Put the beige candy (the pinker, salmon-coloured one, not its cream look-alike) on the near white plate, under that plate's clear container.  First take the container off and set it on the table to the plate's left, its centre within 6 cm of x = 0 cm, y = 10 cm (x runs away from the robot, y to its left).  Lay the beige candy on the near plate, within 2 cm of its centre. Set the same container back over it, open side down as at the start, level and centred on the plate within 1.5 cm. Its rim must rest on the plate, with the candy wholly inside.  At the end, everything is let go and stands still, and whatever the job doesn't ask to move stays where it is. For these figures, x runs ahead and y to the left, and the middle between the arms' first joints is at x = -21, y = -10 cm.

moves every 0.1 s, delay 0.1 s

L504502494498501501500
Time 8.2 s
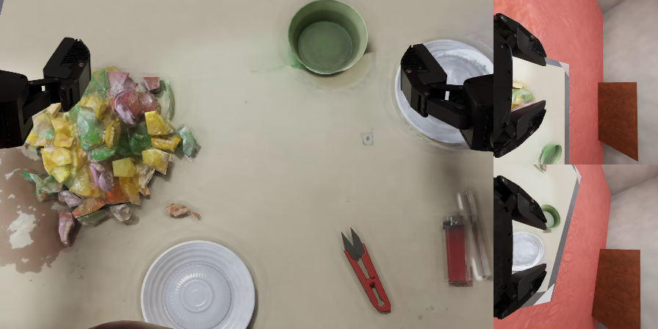C576 R557688336486558580599500517082e573649203 L444687336509557582599501488083e434649202

L508504488496503502500
L517509473490507505500
L524513461486510507500e480496503
L532513453484512508500e481496508
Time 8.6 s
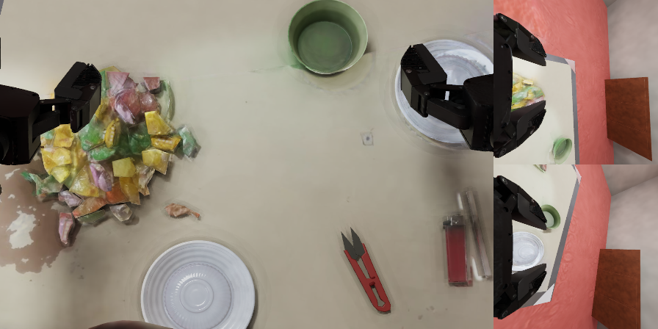C576 R557688336486558580599500517082e573649203 L447689330510564576599504484083e432648202

L535514448482513509500
L538514446481514509500
L537514447481514509500
L537514448481514509500
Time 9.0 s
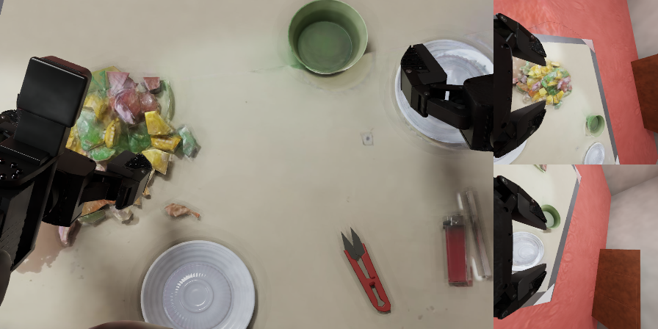C576 R557688336486558580599500517082e573649203 L463697307513584552593508464083e427647207

L535518436477516512500e464482563
L541519420471519514500e480484567
L543519409467521516500e487481575
L540518406465522517500e486473586
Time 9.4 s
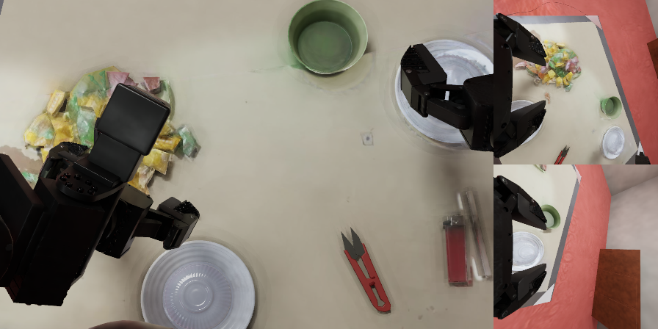C576 R557688336486558580599500517082e573649203 L475702295513591538587507452083e421645219

L533519406465522519500e491467592
L514518420470518520500e496469580
L495518440477513520500e501474561
L487512471488507514500e502485533
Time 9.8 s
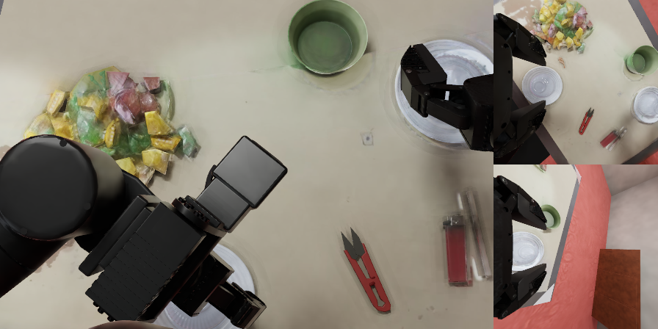C576 R557688336486558580599500517082e573649203 L491706271508599506575498434083e419639239

L493504496498502505500
hold
hold
hold
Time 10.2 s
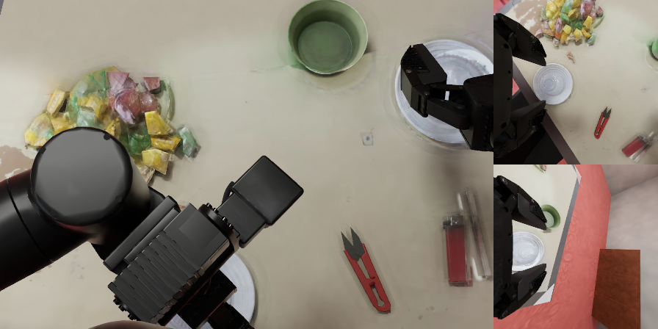C576 R557688336486558580599500517082e573649203 L488708267500600500573500431083e420636246

hold
L500507499
L500513499
L500520497e499497504
L500523497e498495507
L497518500
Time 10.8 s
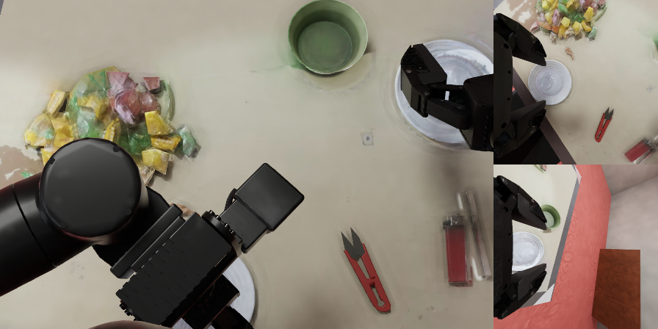C576 R557688336486558580599500517082e573649203 L489714266501600500573499431083e420636246

L498513500
L500507500
L500504498e498495507
L500502498499500500460e497494507
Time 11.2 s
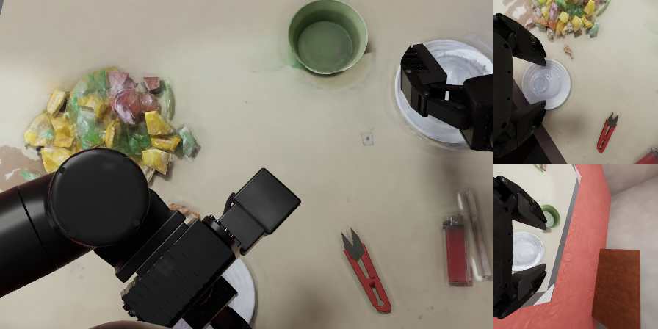C576 R557688336486558580599500517082e573649203 L488719267500600501573501431083e420636246

L498500501500501500460
L499500500500500500460
L499501500500500500460
L499501499500500500460
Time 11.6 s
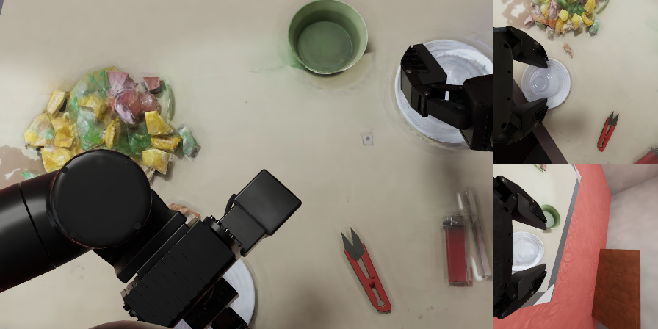C576 R557688336486558580599500517082e573649203 L489719266501600500573500431072e419634248

L499501499500500500460
L499494499
L499486499
L489476500
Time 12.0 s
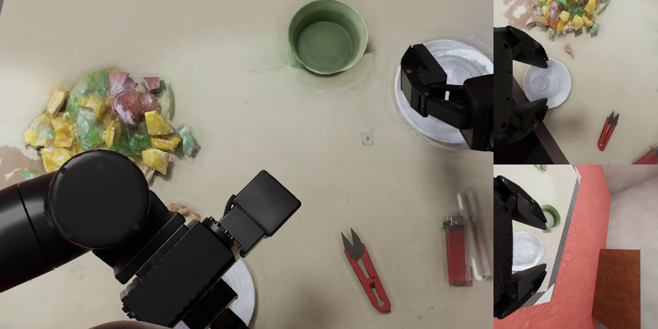C576 R557688336486558580599500517082e573649203 L488717266500600500573500431072e418633248

L478470502e473479509
L456481504e459472501
L439494505
L435504503
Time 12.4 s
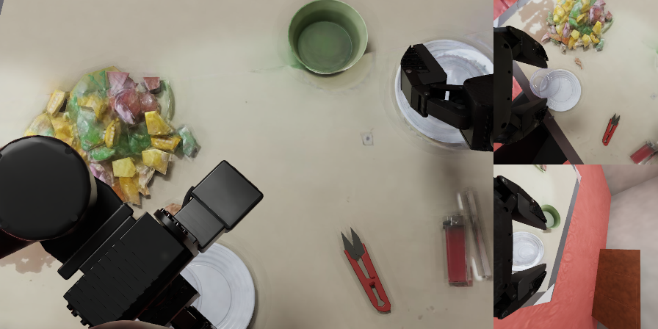C576 R557688336486558580599500517082e573649203 L477709266501600500573499431072e407626248

L444506502
L467510499
L484513500
L497509498
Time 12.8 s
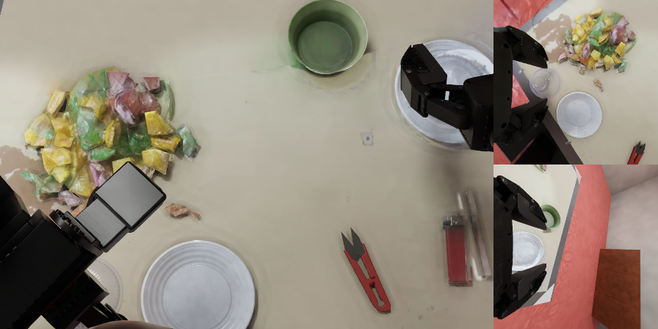C576 R557688336486558580599500517082e573649203 L458712266500600501573500431072e395620241

L498503499
hold
hold
L499507499
L499513499
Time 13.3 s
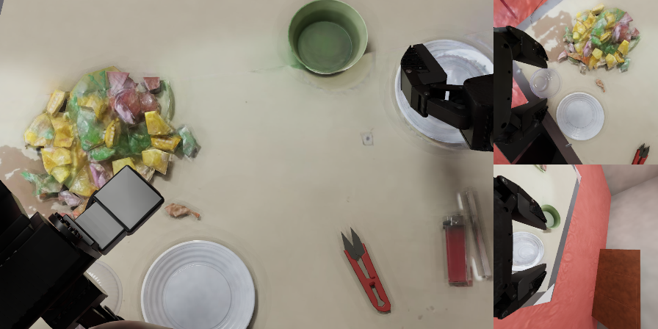C576 R557688336486558580599500517082e573649203 L458714266500600501573500431072e395620240

L500514499
L501512498
L501507498
L501504498
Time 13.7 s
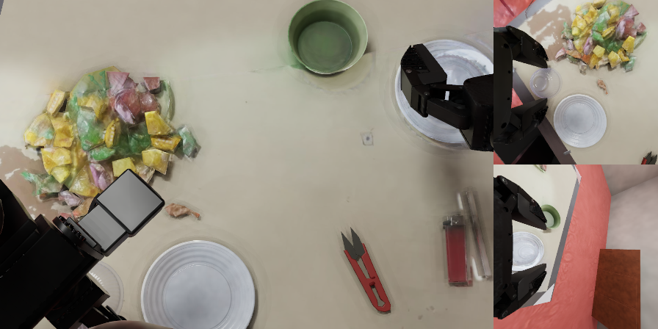C576 R557688336486558580599500517082e573649203 L457719266500600501573500431072e396622240

L501502499499500500514
L500502499499500500511e500496505
L500494499500500500510e497493505
L499486500500500501506
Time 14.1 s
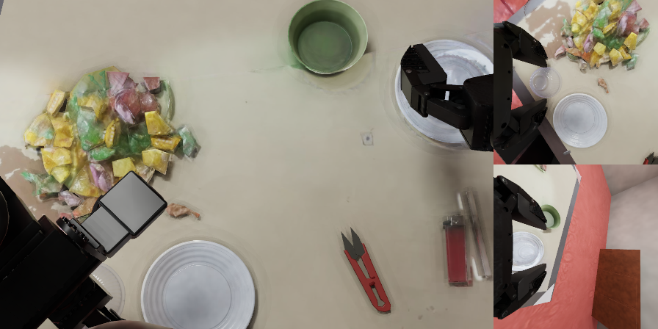C576 R557688336486558580599500517082e573649203 L458719265500600500573500431079e396621241

L503472504500502500500
L505462507500503500500
L514472519501515500460
L523488526501527499460
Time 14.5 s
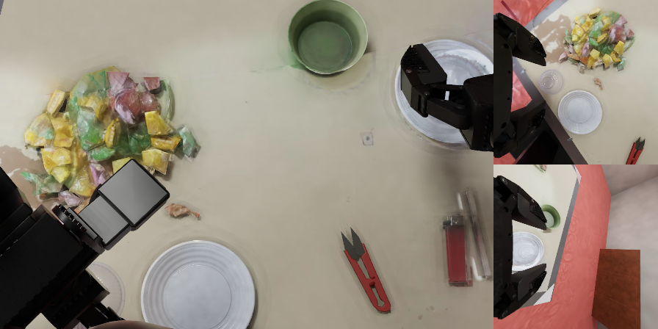C576 R557688336486558580599500517082e573649203 L459709267500600499569500427081e397618245

L530496531501531499460
L529499533501531500466e536488545
L531499535502531500483e532468551
L529498537503534501492e533452554
